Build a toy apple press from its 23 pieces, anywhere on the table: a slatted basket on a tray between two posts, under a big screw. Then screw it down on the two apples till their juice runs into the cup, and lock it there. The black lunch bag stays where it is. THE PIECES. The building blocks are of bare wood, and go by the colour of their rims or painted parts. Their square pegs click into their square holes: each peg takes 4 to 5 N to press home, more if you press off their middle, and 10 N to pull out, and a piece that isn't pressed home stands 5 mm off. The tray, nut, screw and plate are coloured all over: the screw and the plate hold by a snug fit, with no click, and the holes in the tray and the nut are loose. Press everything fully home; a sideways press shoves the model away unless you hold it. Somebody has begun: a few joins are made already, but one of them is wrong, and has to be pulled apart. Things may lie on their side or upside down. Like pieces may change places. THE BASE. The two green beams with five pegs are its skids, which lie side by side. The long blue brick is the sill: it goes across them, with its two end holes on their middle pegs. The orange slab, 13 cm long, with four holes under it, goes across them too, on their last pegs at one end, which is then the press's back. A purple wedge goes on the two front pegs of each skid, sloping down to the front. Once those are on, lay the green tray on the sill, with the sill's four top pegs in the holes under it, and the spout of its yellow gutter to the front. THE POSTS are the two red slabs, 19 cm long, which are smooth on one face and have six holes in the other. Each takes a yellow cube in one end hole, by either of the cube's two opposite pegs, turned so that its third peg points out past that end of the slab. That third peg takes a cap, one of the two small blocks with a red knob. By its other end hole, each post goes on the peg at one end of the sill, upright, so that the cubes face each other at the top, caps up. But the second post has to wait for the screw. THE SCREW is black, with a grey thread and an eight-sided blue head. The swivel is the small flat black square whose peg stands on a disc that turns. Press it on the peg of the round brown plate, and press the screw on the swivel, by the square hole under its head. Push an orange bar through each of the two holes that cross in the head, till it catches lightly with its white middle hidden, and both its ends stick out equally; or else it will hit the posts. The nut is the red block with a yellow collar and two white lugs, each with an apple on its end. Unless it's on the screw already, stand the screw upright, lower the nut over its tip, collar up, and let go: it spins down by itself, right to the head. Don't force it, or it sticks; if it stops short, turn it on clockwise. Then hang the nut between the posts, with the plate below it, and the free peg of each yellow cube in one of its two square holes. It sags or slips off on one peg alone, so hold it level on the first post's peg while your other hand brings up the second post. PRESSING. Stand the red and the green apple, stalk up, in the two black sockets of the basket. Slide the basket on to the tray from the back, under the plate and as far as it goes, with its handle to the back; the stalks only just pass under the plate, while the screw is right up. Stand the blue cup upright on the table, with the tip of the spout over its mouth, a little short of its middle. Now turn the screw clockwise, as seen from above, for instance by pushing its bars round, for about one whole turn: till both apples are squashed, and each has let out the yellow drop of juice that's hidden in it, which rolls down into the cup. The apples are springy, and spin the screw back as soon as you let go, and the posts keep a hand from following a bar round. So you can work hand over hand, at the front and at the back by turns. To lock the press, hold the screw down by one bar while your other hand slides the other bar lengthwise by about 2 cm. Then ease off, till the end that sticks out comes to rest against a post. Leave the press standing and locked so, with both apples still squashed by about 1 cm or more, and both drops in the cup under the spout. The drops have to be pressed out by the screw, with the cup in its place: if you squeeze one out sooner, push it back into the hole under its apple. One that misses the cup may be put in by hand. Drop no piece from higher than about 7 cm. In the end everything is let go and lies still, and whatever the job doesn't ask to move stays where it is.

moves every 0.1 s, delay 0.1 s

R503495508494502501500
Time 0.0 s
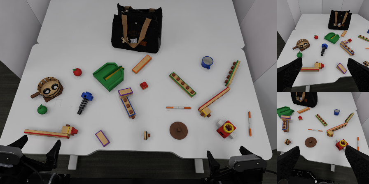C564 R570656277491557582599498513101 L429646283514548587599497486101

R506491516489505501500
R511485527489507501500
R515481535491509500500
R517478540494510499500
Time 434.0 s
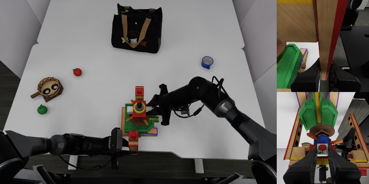C564 R510665314436577501498500400022 L499686282587550500500500400015

R498497497
R498497497
R498497497
R498497497
R498497497
R498497497
R498497498
R499498498
hold
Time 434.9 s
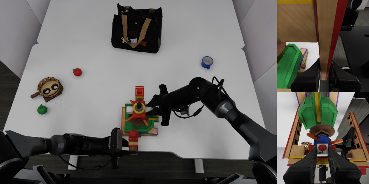C564 R510665313435576501499501400022 L499686282587550500500500400015

hold
hold
hold
R501501499500500499490
R502502499499501499490
R502501500
R502501500
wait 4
R502502501
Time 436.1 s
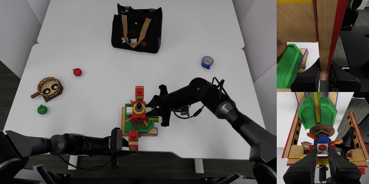C564 R510665313435576501498500400022 L499686282587550500500500400015

R502502502500499499490
R501502503
R501502504
R501501505
R501500506
R500501506
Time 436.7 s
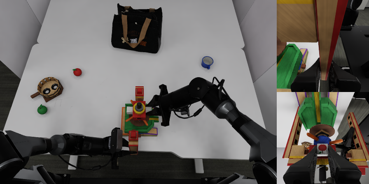C564 R510665313436576502498501400022 L499686282587550500500500400015

R498503505
R500504504
R503503503
R502501503
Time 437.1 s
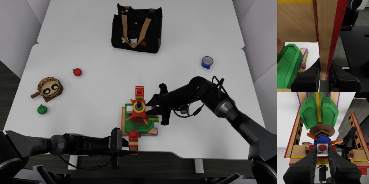C564 R510665314436576502498501400022 L499686282587550500500500400015

R500500503
R499501503
R498503504
R500503503
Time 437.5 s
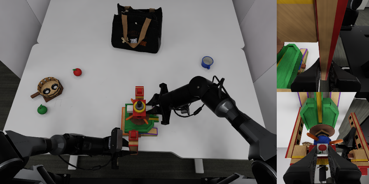C564 R510665314436577502498501400022 L499686282587550500500500400015

R502502503
R501500503
R500499503
R500500504
R500501506
R500501506
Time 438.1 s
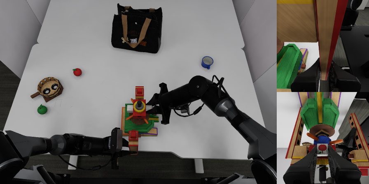C564 R510665315436577502498501400022 L499686282587550500500500400015

R500501506
R500500506
R500500505
R500500504
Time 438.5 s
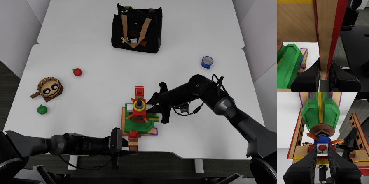C564 R510665315436577502498501400022 L499686282587550500500500400015

R501500503
R501500503
R501501503
R500500503
R500500503
R500500503
R500500503
R500500503
R501500502
hold
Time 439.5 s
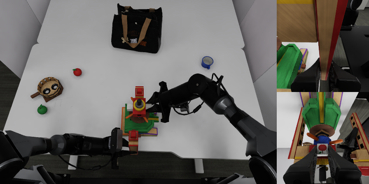C564 R510665316436577502498501400022 L499686282587550500500500400015

hold
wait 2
L491495500501497499490
L482490500503494498490
L478489503503492497490
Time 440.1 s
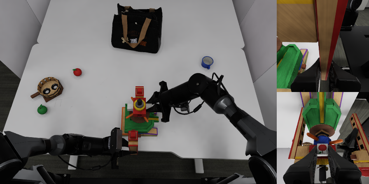C564 R511665316436577502498501400022 L499685282587549501501501400015

L479490506503492497490
L495497510500497499490
L510503512497501500490
L519508511496504501490
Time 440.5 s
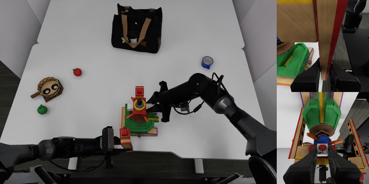C564 R511665316436577501498501400022 L495682285588546508508503400015

L521510510495505501490
L516508506496505501490
L513507505496505501490
L511506504497504502490
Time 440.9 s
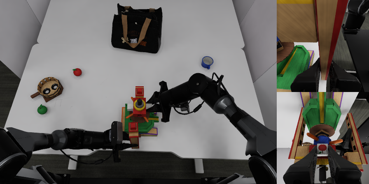C564 R511665316436577501498501400022 L501685288588547503504498400015

L510506504497503502490
L508506504498503501490
L504506502498502502490
L502505503
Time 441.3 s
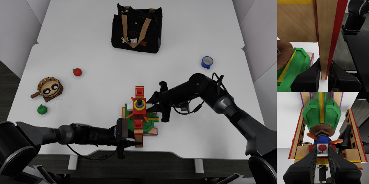C564 R511665316436577501498501400022 L505686290588548499501495400015

L500503506
L499504508
L498504508
L498504505
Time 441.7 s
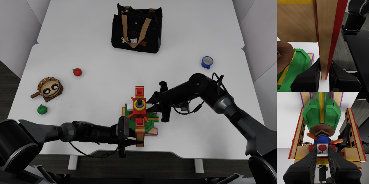C564 R511665316436577501498501400022 L505686292588548498500495400015

L498503502
L499503501
L499502501
L498502501
L498502501
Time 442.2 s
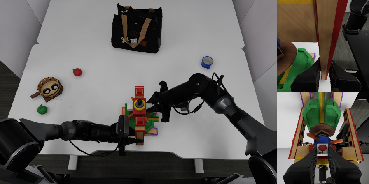C564 R511665316436577501498501400022 L505686293587548498500495400015

L498503501
L498502501
L499502501
L499502501
L499502500
L498502500
L498502500
L499502500
L499502500
L498502500
L498502500
L499502500
L499503500
L498502500
L498502500
L499502500
L499502500
L498502500
L498502500
L498504501501501501490
L498505502
L498504502
L498503502
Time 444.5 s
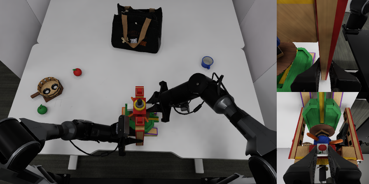C564 R511665316436577501498501400022 L505687293587549498500494400015

L499502502
L499502501
L499502501
L498502501
L498502501
L499502500
L499502500
L499502500
L499502500
L499502500
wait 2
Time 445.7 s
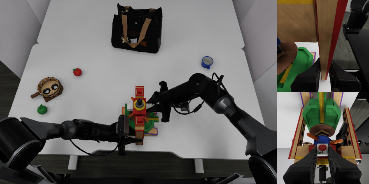C564 R511665316436577501498501400022 L505687293587549498500495400015

hold
hold
hold
L500499502
L500499503
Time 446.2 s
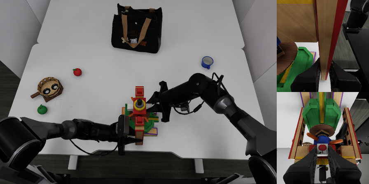C564 R511665316436577501498501400022 L505687293587549497500495400015

L500499503
L500500503
L500499503
L500498502
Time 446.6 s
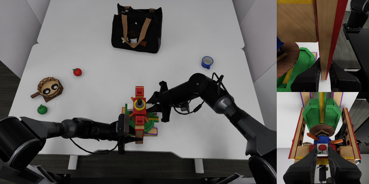C564 R511665316436577501498501400022 L505687294587549497499497400015

L499500502
L498502501
L500502501
L503501501
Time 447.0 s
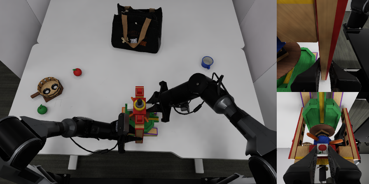C564 R511665316436577501498501400022 L505687295587549497499496400015

L501498502
L500495502
L499498501
L498501501
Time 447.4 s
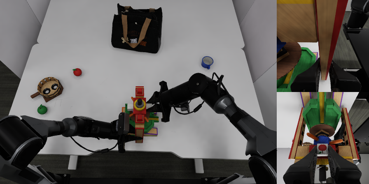C564 R511665316436577502498501400022 L505687295587549497499496400015

L500501502
L502500502
L501498502
L499495503
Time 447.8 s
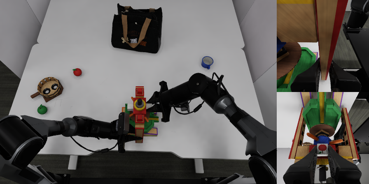C564 R511665316436577502498501400022 L505687295587549496498496400015

L500497504
L500500504
L500499505
L500499505
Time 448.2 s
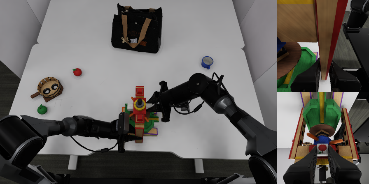C564 R511665316436577502498501400022 L505687295587549496498496400015

L501499504
L501499504
L501499504
L501499504
L501499504
L500499504
L500499503
L500499503
L500499503
L500499503
L500499503
L500499503
L500499502
L500499502
L500499502
L500499502
L500499502
L500499502
L500499502
L500500502
L500499502
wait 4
L500499497
L499498492
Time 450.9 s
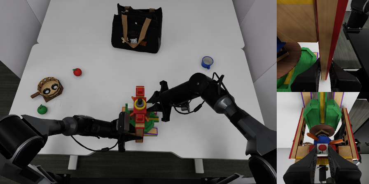C564 R511665317436577502498501400022 L505687296587549496498495400015

L499497494
L498497497
L497501494
L497504493
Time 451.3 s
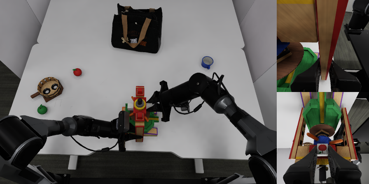C564 R511665317436577502497500400022 L505687296587549498501494400015

L499503493
L502503494
L500500495
L498497496
